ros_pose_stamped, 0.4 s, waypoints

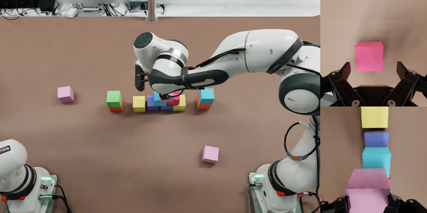R 366 -64 169, -1 -25 -97, 100 2 -2, 58. L 508 976 83, 0 1 -100, -88 -47 -1, 88. Camera -147 -18 1094, 43 -2 -90, -2 -100 1
right_pose: {position: {x: 0.3661, y: -0.0642, z: 0.1694}, orientation: {x: 0.693, y: 0.710, z: -0.094, w: 0.084}}
right_gripper: {position: 0.0578}
left_pose: {position: {x: 0.5078, y: 0.9761, z: 0.0828}, orientation: {x: -0.858, y: 0.514, z: 0.002, w: 0.005}}
left_gripper: {position: 0.0880}

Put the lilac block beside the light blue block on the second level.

right_pose: {position: {x: 0.3806, y: -0.0663, z: 0.1649}, orientation: {x: 0.696, y: 0.705, z: -0.097, w: 0.097}}
right_gripper: {position: 0.0177}
left_pose: {position: {x: 0.5125, y: 0.9734, z: 0.0896}, orientation: {x: -0.858, y: 0.514, z: 0.000, w: 0.001}}
left_gripper: {position: 0.0884}
